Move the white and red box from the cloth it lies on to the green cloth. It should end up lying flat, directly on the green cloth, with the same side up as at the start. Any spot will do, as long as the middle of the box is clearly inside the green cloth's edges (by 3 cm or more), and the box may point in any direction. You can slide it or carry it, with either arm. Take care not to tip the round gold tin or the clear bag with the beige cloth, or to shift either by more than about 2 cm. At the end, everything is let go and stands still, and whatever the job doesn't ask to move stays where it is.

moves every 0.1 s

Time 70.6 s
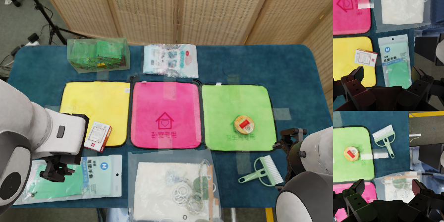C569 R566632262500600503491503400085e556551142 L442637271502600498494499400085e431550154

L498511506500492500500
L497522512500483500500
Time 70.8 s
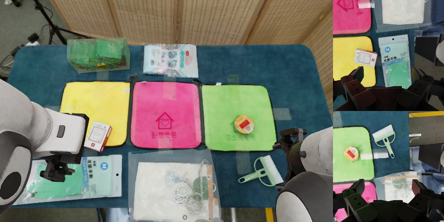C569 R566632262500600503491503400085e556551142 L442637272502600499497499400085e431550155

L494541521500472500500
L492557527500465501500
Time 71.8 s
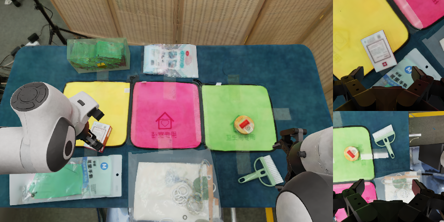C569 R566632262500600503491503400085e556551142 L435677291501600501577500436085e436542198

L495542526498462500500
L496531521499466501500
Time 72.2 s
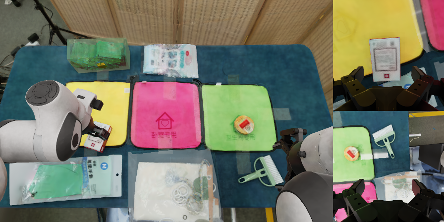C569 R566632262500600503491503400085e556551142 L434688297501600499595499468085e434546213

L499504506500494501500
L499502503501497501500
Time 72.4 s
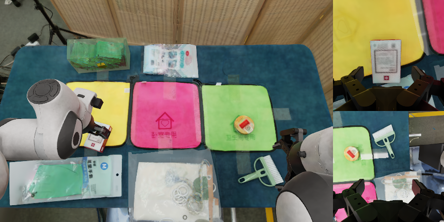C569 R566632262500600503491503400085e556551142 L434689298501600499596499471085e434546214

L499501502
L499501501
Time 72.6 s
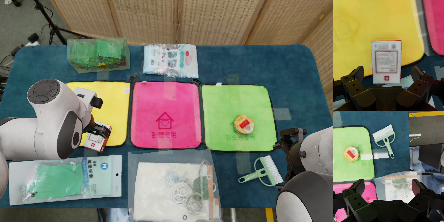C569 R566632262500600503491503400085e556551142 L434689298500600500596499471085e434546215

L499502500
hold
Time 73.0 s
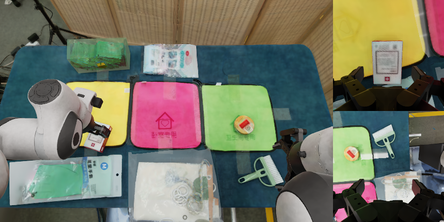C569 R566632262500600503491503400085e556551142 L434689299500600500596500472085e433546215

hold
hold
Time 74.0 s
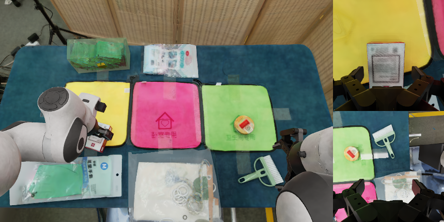C569 R566632262500600503491503400085e556551142 L434699298500600501596500471085e432549224

L498526503
L497518505
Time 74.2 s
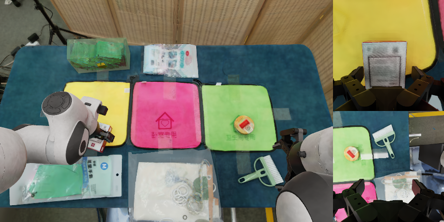C569 R566632262500600503491503400085e556551142 L434703298500600500596500472085e431551227

L497510507
L497506507
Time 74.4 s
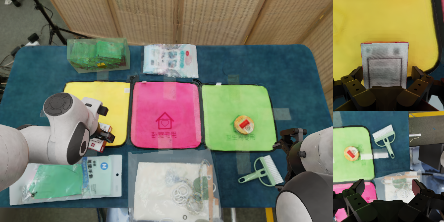C569 R566632262500600503491503400085e556551142 L434705298501600500596500472085e431552229

L498503506500499501460
L498501505500499501460
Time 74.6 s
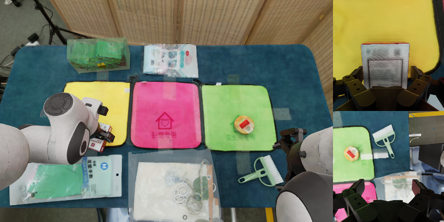C569 R566632262500600503491503400085e556551142 L434705298501600500596500472077e431552229

L498501505500500501460
L498501505500500501460
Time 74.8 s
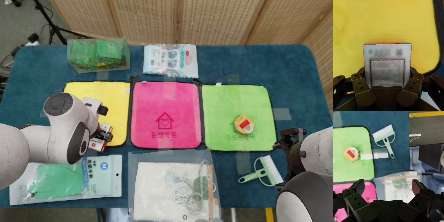C569 R566632262500600503491503400085e556551142 L434705298500600501596500472061e431552229

L498501504499500501460
L499501503499500500460
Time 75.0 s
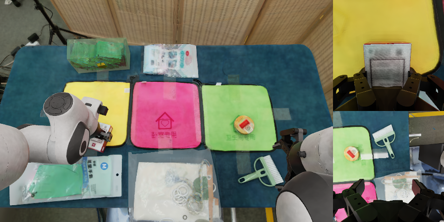C569 R566632262500600503491503400085e556551142 L434705298500600501596500472058e431552229

L499501503499500500460
L499501503499500500460
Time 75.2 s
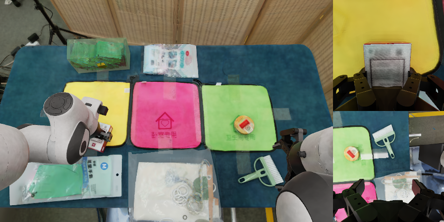C569 R566632262500600503491503400085e556551142 L434705299500600501596500472058e431552229

L499501503
L499501503
L499501503
L499501503
L499491502
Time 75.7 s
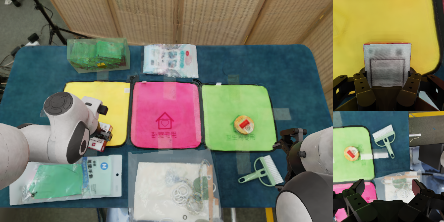C569 R566632262500600503491503400085e556551142 L434705299500600501596500472058e431552229

L499481501
L499467500
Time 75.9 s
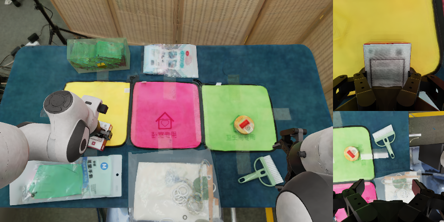C569 R566632262500600503491503400085e556551142 L433704300500600501596500472058e431552229

L499453498
L500457496
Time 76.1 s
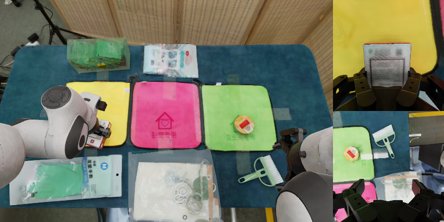C569 R566632262500600503491503400085e556551142 L433700301500600500596500473058e431551226

L500466493
L501478491
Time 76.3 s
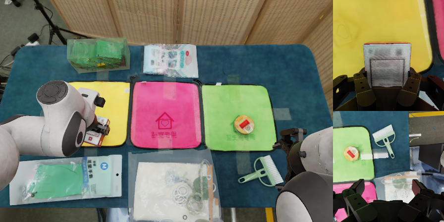C569 R566632262500600503491503400085e556551142 L433695302499600501596501473058e432549223

L501488489
L501493488
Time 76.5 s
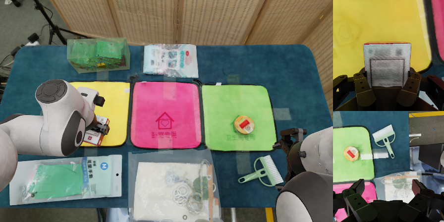C569 R566632262500600503491503400085e556551142 L433694302499600501596501473058e432549222

L501494488
L500493490
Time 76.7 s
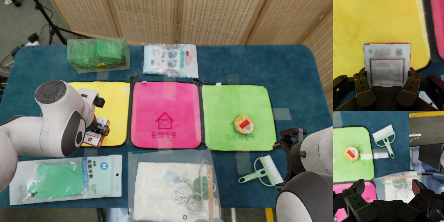C569 R566632262500600503491503400085e556551142 L433694301500600500596500472058e432548221

L500493493
L500494496
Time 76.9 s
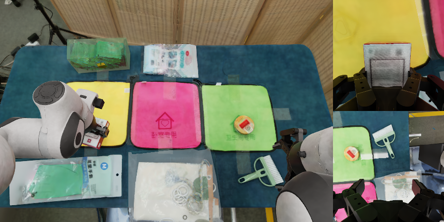C569 R566632262500600503491503400085e556551142 L433693299500600500596500472058e432548219

L500496499
hold
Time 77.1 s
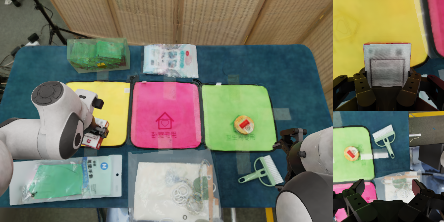C569 R566632262500600503491503400085e556551142 L433692299500600500596500472058e433547218

hold
L500503501
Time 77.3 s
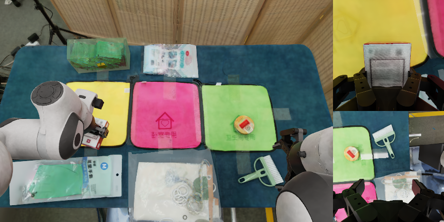C569 R566632262500600503491503400085e556551142 L433692299500600500596500472058e433547218

L500503501
L500503501
L500502502
L500502502
L500502502
L500502502
L513502506
L526501510
L551500518
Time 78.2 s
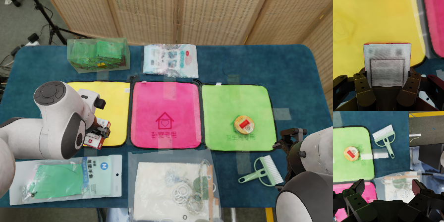C569 R566632262500600503491503400085e556551142 L436692299500600500596500471058e433547219

L572498525
L586498530
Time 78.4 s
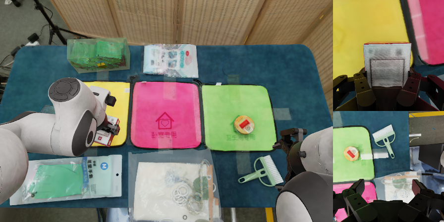C569 R566632262500600503491503400085e556551142 L447692302501600500596499471058e435548220

L591498532
L588500533
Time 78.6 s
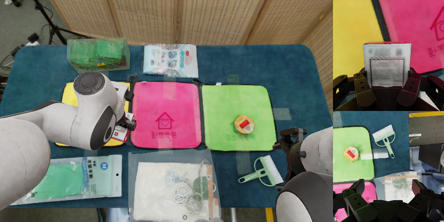C569 R566632262500600503491503400085e556551142 L461691306502600500596498470058e438549223

L585502534499498502490
L582503535500498502490
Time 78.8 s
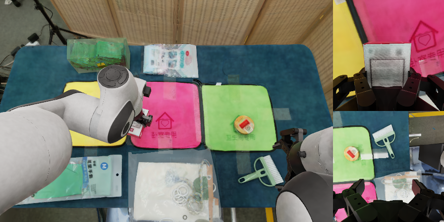C569 R566632262500600503491503400085e556551142 L474690310502600500595498470058e442551227

L582504536500498503490
L583505536500498503490
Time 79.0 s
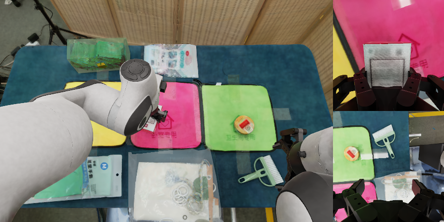C569 R566632262500600503491503400085e556551142 L487690314502600500595498470058e445554231

L584506536500498503490
L585507537500498502490
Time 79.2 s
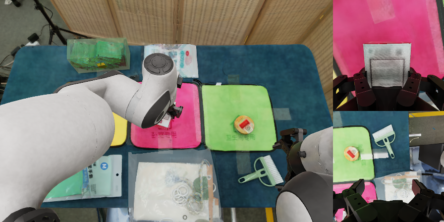C569 R566632262500600503491503400085e556551142 L496689316502600500595498470058e448557234

L585508538500498502490
L585509539500498503490
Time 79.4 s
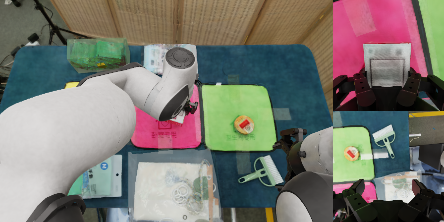C569 R566632262500600503491503400085e556551142 L513689321503600499595497470058e454562240

L585510539500498503490
L586511540501498503490
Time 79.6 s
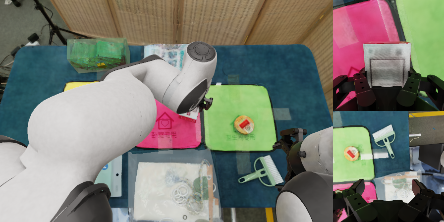C569 R566632262500600503491503400085e556551142 L525689325503600498595496470058e460568244

L586512541502497504490
L575518539502497504490
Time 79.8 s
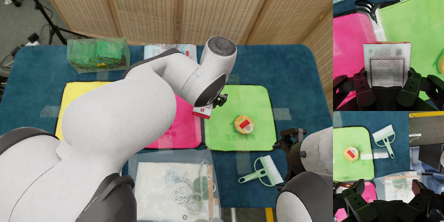C569 R566632262500600503491503400085e556551142 L538690328503600498595496470058e466576247

L565523537502497504490
L548531531502498504490
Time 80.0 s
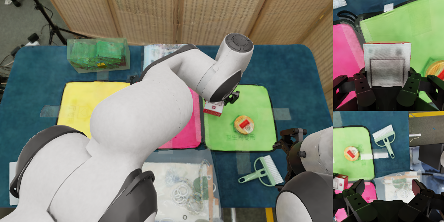C569 R566632262500600503491503400085e556551142 L548692331503600497595496470058e472584250

L534537528503498504490
L520536522503498504490
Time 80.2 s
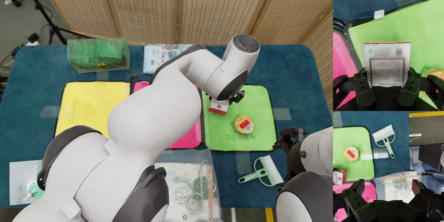C569 R566632262500600503491503400085e556551142 L553697334503600497595496470058e475591252

L511533518503497504490
L506524514504498504490
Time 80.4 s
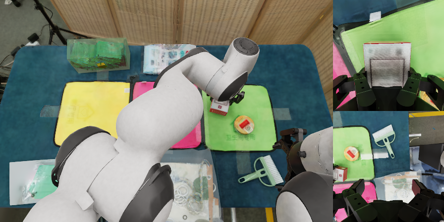C569 R566632262500600503491503400085e556551142 L554702335503600496595496471058e477596254

L503517511504498504490
L502510509504498504490
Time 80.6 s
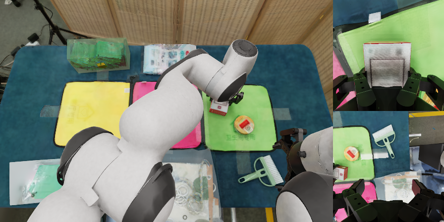C569 R566632262500600503491503400085e556551142 L555704336503600496596496471058e478599254

L502507508504498504490
L501505507504498504527
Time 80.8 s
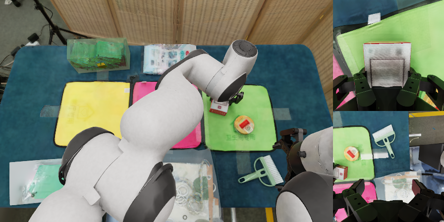C569 R566632262500600503491503400085e556551142 L555704336503600497596496471058e478600254

L501504506504498504527
L500504505504498504527
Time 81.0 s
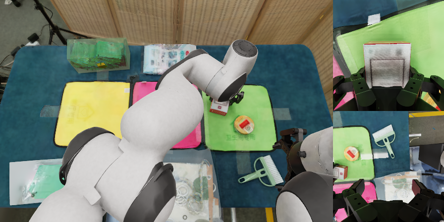C569 R566632262500600503491503400085e556551142 L555704336503600497596496471065e478600254

L500504505504499504521
L500504505503499504512
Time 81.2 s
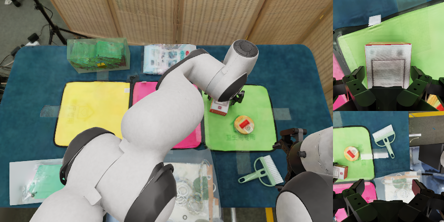C569 R566632262500600503491503400085e556551142 L555704337502600498596497471083e478600254

L500504503503499503500
L500504502
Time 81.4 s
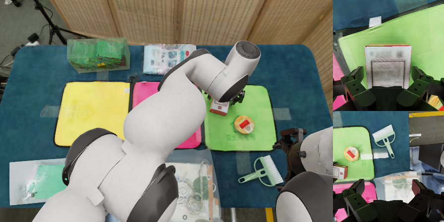C569 R566632262500600503491503400085e556551142 L555705337501600499596499472085e479601254

L500503501
hold
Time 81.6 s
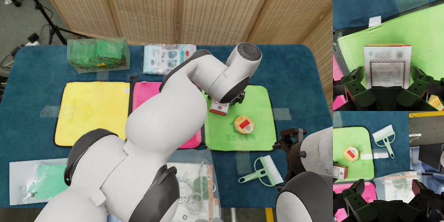C569 R566632262500600503491503400085e556551142 L555705337500600500596500472085e480601254

hold
hold
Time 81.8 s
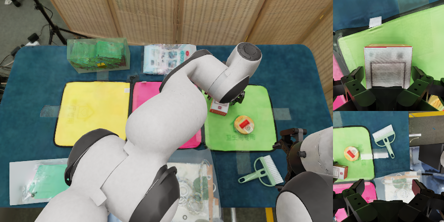C569 R566632262500600503491503400085e556551142 L555706337500600500596500472085e480601254

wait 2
L500487499
L500475499
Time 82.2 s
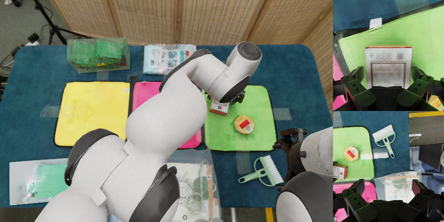C569 R566632262500600503491503400085e556551142 L555705338500600501596500472085e480601254

L499453499
L498434497
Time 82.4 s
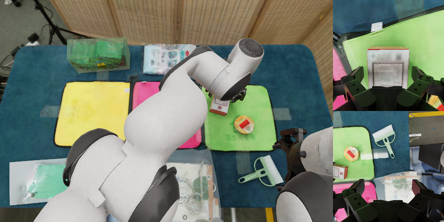C569 R566632262500600503491503400085e556551142 L556700339500600502596500472085e479599253

L498443495
L498460492
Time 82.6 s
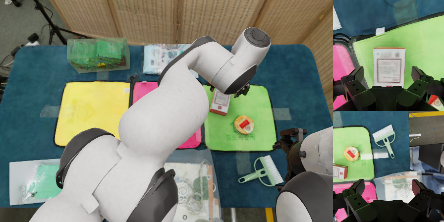C569 R566632262500600503491503400085e556551142 L555690340500600503596501473085e479595252

L498482490497500500500
L498497488496500500500
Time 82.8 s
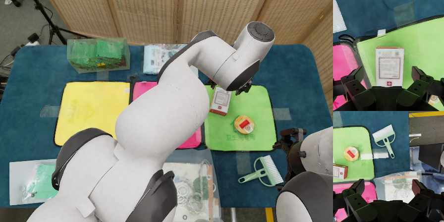C569 R566632262500600503491503400085e556551142 L555687340499600503596502473085e478594252

L499502488496500500500
L500502489497500499500
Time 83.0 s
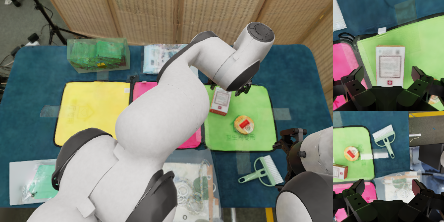C569 R566632262500600503491503400085e556551142 L555688340499600502596502473085e478594252

L501501491
L500499494
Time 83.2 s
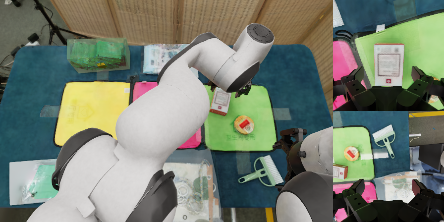C569 R566632262500600503491503400085e556551142 L555689338499600500596501473085e478594252

L500497497
L499495499
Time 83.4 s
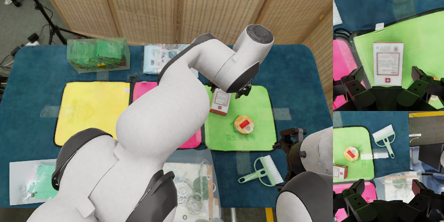C569 R566632262500600503491503400085e556551142 L555689338499600500596501473085e478594252

L499495500
L499496500
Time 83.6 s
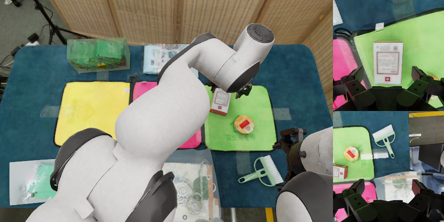C569 R566632262500600503491503400085e556551142 L555688337499600500596501473085e478593251

L499499501
L499501501
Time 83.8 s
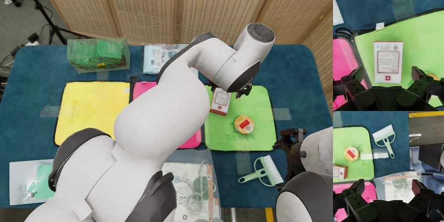C569 R566632262500600503491503400085e556551142 L555687337499600500596501473085e478592251

L499502502
L500502502
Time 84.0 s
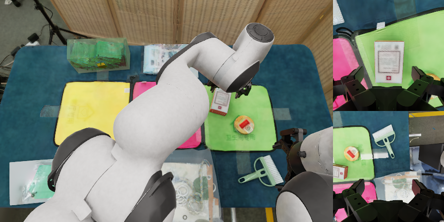C569 R566632262500600503491503400085e556551142 L555688337499600500596501473085e478592251

L501501502
L502501501
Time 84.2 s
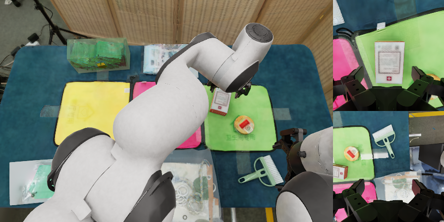C569 R566632262500600503491503400085e556551142 L554688337499600500596500473085e478592251

L502500501
hold
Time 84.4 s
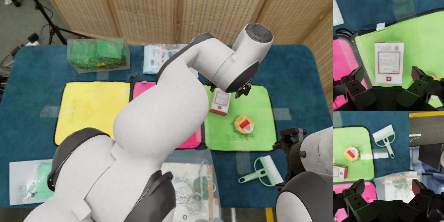C569 R566632262500600503491503400085e556551142 L555688337500600500596500473085e478592251

hold
hold
